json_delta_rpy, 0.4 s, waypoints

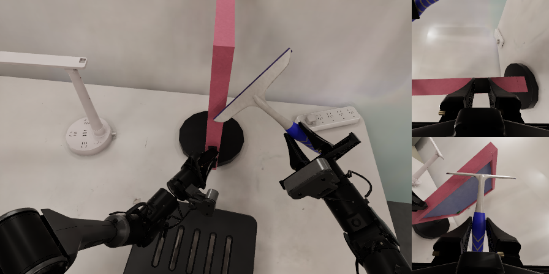R 363 -166 358, 87 48 6, 27 -59 76, 28. L 384 -5 200, 83 -56 -5, -5 3 -100, 23. Camera 9 -3 805, 58 3 -81, 11 -99 4

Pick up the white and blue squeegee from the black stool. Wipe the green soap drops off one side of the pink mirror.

{"right": {"position": {"x": -25.5, "y": -7.7, "z": 27.1}, "rotation": {"roll": -3.7, "pitch": -9.8, "yaw": -3.2}, "grip": 0.00}, "left": {"position": {"x": 17.0, "y": -64.8, "z": 1.1}, "rotation": {"roll": -0.3, "pitch": 0.6, "yaw": -1.1}, "grip": 0.18}}
